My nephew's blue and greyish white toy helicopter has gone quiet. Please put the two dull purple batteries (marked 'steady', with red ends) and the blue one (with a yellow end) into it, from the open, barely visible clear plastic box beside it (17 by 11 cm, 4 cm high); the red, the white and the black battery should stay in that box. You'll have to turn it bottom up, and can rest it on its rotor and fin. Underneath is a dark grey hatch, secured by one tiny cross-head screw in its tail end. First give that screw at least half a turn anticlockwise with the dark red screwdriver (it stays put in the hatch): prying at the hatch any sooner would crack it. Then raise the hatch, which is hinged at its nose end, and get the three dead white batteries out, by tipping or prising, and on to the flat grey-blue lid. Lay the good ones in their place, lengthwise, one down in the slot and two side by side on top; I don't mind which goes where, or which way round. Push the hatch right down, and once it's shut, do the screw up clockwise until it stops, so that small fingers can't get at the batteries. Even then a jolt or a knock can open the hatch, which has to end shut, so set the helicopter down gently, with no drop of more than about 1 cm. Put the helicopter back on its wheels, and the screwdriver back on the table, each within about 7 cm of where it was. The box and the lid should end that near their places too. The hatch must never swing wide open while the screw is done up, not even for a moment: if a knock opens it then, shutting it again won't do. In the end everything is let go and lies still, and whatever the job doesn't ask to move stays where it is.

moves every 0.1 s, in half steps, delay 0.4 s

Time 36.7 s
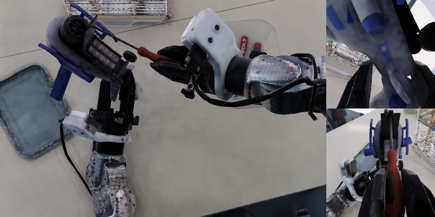C571 R497621311416536539546511588018e573618279 L483645319512461591576444466040e481651233

R561522457502496498490 L483500494494504507490
R553534457503494497490 L468502487488508516490
R550542460503496495490 L458502484485510521490
R547548464506498493490 L458498484483508521490
R543550463506496493490 L454498485483508521490
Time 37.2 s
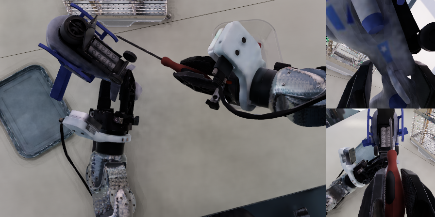C571 R507624307416538540547511588018e581619272 L483645319513462591576444466040e480651233

R541554462506496491490 L451498483483508521490
R538558461507496489490 L448498484485506519490
R533560456505496489490 L446498484483506519490
R529562453505496489490 L444496483485506519490
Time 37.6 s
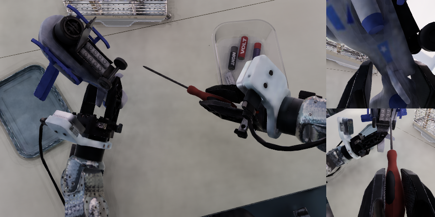C571 R516632300417540538546511588018e589621260 L477646316523473593581452466040e472650229

R519566453505496489490 L444496483485506521490
R510570455504496491490 L444498483485504519490
R504578454502494490490 L442498483485504521490
R503586451498494489490 L440498484485504521490
